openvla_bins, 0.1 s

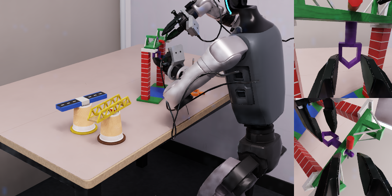R 69 -222 1472, -76 64 11, -54 -52 -67, 23. L 42 -145 1502, -61 -48 63, 79 -25 56, 31. Camera 564, 1 -93 -37

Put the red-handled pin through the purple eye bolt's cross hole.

132 124 128 128 128 128 76 128 128 128 128 128 128 61
